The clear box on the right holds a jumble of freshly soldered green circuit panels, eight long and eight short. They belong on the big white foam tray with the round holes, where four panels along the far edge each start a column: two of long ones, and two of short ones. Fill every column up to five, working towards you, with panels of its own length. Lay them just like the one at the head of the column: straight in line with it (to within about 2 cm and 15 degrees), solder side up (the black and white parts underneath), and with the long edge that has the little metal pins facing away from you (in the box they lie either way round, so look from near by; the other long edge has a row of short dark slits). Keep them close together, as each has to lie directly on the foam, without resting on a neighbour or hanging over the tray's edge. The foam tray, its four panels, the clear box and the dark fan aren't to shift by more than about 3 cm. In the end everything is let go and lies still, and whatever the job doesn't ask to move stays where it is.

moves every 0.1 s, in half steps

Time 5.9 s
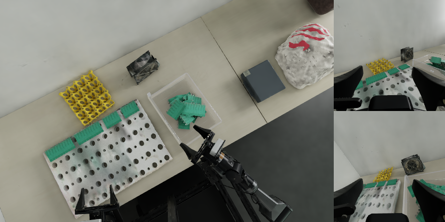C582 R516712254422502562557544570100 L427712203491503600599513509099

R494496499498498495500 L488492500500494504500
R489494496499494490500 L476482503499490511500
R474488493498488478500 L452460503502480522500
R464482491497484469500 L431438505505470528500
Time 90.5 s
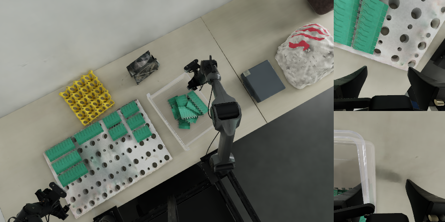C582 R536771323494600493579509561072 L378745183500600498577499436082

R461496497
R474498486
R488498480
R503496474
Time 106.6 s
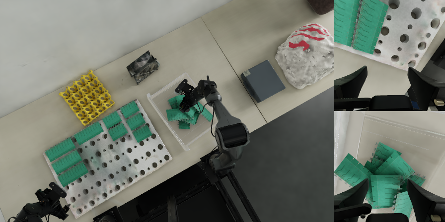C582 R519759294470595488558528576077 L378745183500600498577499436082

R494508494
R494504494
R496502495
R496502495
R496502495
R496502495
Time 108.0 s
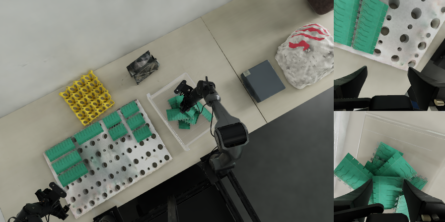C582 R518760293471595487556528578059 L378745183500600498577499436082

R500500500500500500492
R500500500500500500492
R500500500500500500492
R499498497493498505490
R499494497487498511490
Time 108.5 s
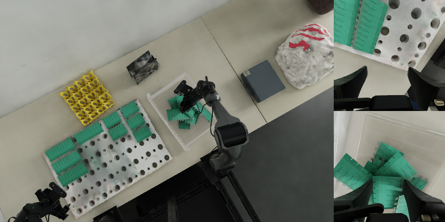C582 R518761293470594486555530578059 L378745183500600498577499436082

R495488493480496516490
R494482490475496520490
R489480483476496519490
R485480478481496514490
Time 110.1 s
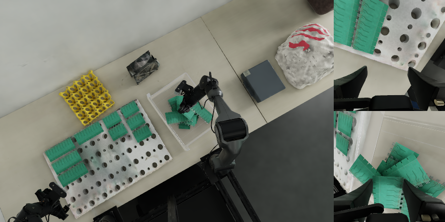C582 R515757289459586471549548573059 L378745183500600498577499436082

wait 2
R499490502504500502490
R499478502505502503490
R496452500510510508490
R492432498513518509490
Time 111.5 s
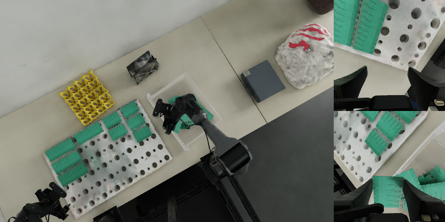C582 R494741267474594477522529593059 L378745183500600498577499436082

R432528445530432478490
R432530442531432481490
R430528436534432484490
R427528433536432488490
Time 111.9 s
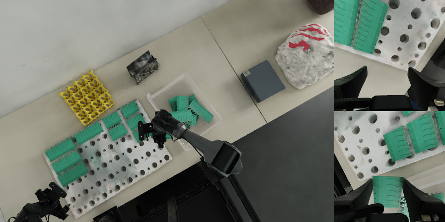C582 R484745254493599485484514598059 L378745183500600498577499436082

R426532427536434492490
R423538424536434497490
R434554437528452499490
R445568451521468503490
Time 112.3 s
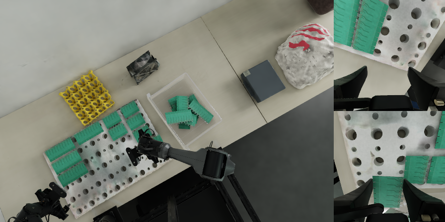C582 R474752240499600499451501587059 L378745183500600498577499436082

R461572476511486504490
R474570493507494504490
R485554503
R487536507
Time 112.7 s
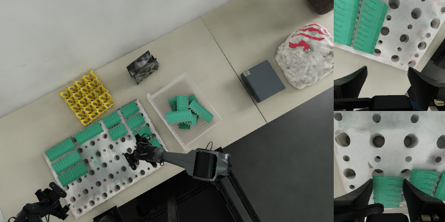C582 R471761237498600501447498585059 L378745183500600498577499436082

R490520506
R492514507
R494512506
R494510506
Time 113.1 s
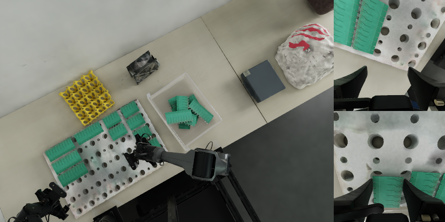C582 R471762237498600502447498585059 L378745183500600498577499436082

R494510506
R494510506
R495508504
R496504503
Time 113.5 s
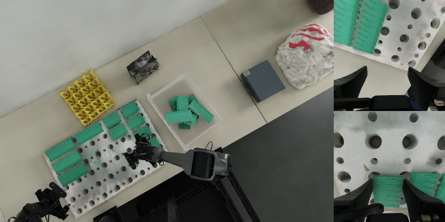C582 R470763238498600503447496585059 L378745183500600498577499436082

hold
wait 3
R497502501
R495504504499502497490
R495504504
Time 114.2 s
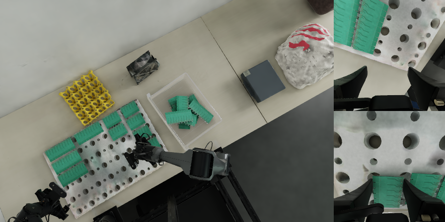C582 R470764238499600503447497585059 L378745183500600498577499436082

R496500503
R496498503
R496498503
R496498503500502500514
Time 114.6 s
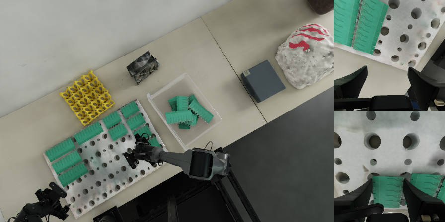C582 R470764238499600503447497585061 L378745183500600498577499436082

R496498503500502500507
R496498503
R497496501
hold
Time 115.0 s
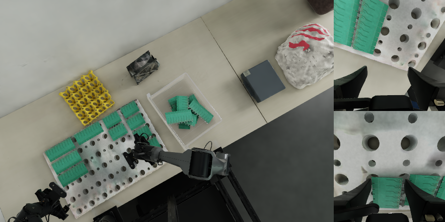C582 R469764238498600503448497585066 L378745183500600498577499436082

hold
hold
R501484503
R503470504
R518456521497502501500
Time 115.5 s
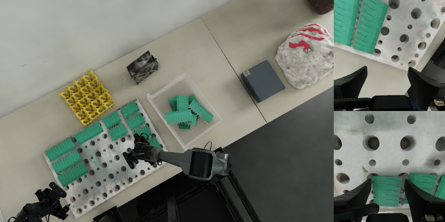C582 R470762239499600503448497585066 L378745183500600498577499436082

R532444541496504503500
R552450572491510504500
R570462589485516503500
R586476593482520504500
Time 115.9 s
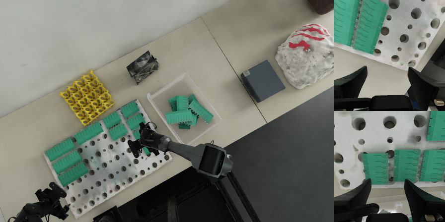C582 R477754252496600499454499589066 L378745183500600498577499436082

R591480589480520507500
R590480577481520510507
R589480570483520514507
R590480561486520517508
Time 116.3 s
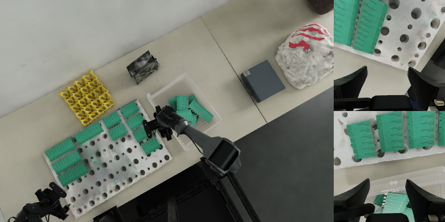C582 R492751267490599491467505594073 L378745183500600498577499436082

R588482555487520520505
R581488547489518519500
R575492539492516518500
R563498530496514516500
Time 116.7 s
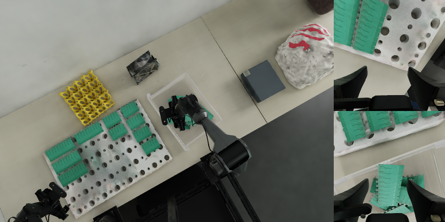C582 R505750276479597489477506597077 L378745183500600498577499436082

R554502523497510514500
R536508513499506511500
R525512509500504509500
R511508504
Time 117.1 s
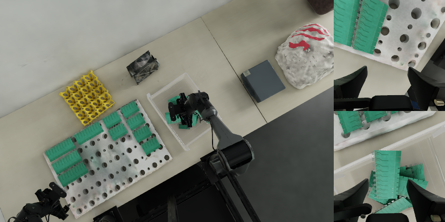C582 R512751279474596488480507598077 L378745183500600498577499436082

R504504500
hold
R500502496
R500502496
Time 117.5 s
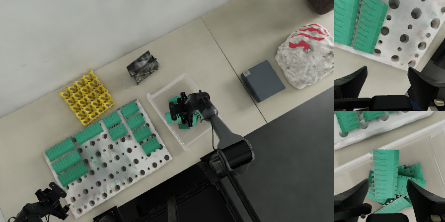C582 R512751280473596489481506598077 L378745183500600498577499436082

R500502496
R502502496
hold
hold
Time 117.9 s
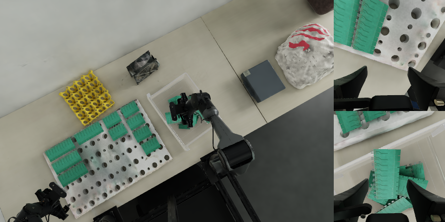C582 R512751279472595488481507598077 L378745183500600498577499436082

hold
hold
R498504499500498504500
R497510496497498510500
R497520494498498517500
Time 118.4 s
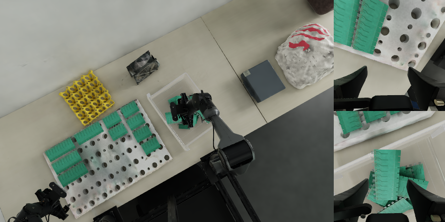C582 R512752279469594488480506598077 L378745183500600498577499436082

R494530494497498521500
R494538494498498517500
R491540495499500511500
R493532496
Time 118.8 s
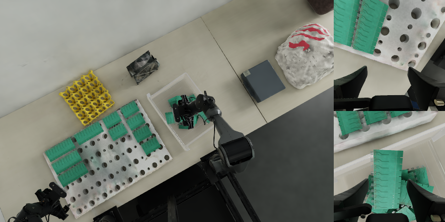C582 R511757278460591488480504598077 L378745183500600498577499436082

R496524498
R497516496
R500512496
R500508496
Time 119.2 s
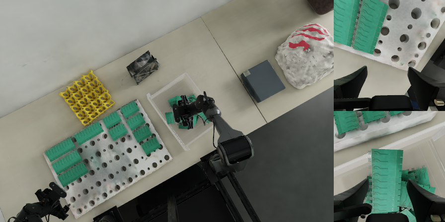C582 R511758278460591489480503598077 L378745183500600498577499436082

R498508495
R500508496
R500508496
R500506496
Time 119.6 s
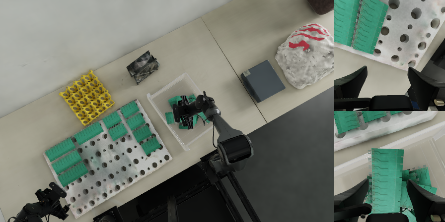C582 R511759278460591488480504598077 L378745183500600498577499436082

R499504497
hold
hold
hold
hold
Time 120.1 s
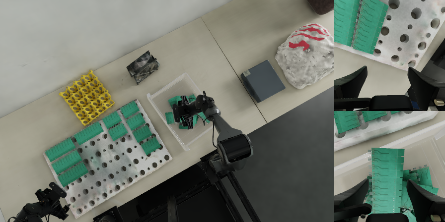C582 R511759278460591488480505598077 L378745183500600498577499436082

R498500499500498500474
R498500499500500500474
R500498500500500500486
R500498500500500500492
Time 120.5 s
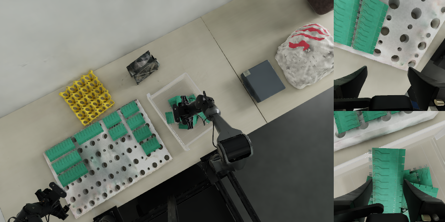C582 R511759278460591488480505598060 L378745183500600498577499436082

R500498500500500500492
R500498500500500500492
R500486500
R498474499
R491444495
R483414493502498501460
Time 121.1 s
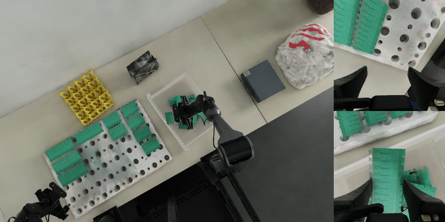C582 R510757277460591487481506598059 L378745183500600498577499436082

R446402482499492497490
R417402473498488492490
R385430460496484486490
R369454455498484483490
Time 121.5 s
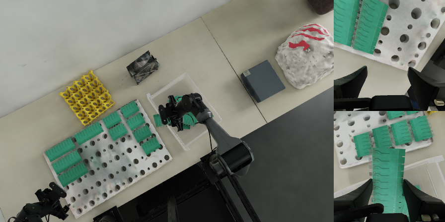C582 R494741272465592482473508596059 L378745183500600498577499436082

R363484445499484481490
R364500436502484480490
R370510426504486484490
R374512417506486485490
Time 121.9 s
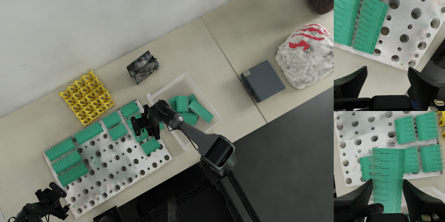C582 R471742261476595479463511592059 L378745183500600498577499436082

R383516406507488488490
R387518399508488490490
R397520389508490493490
R404522383508490493490
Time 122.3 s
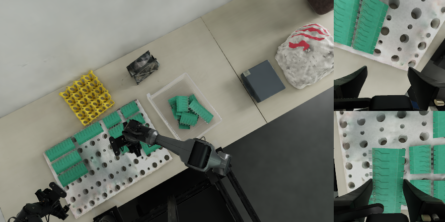C582 R452746242484597480456511589059 L378745183500600498577499436082

R414522375509490496490
R421522370510490499490
R431524364510492499490
R439526362509492500490
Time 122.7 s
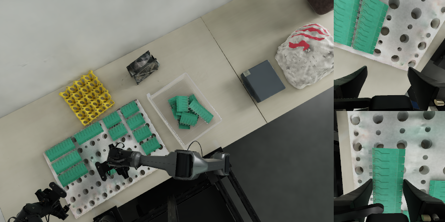C582 R440752218488598483451509586059 L378745183500600498577499436082

R449526376509494500490
R456526394506496501490
R463532430
R468538459
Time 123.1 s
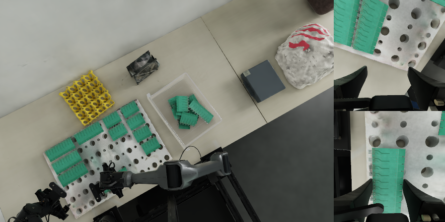C582 R434759200490598484448508585059 L378745183500600498577499436082

R475530487
R482518499
R482502504504502505490
R482492504503502506490
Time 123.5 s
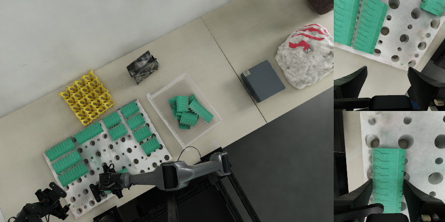C582 R433763199492599485448509585059 L378745183500600498577499436082

R485490503503500506490
R489490503
R490490501
R490490501
